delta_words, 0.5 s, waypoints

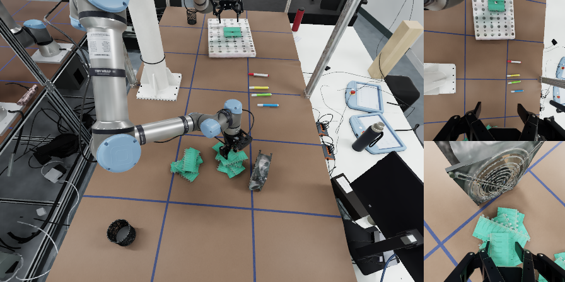R 109 954 588, 4 99 -15, -73 -7 -68, 66. L 95 562 1148, 13 99 -6, 99 -13 -8, 88. Camera 1004, 1 82 58, 100 -1 0

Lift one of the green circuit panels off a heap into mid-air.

R right 2 down 11 near 1 tipaway 0 close 1 L right 0
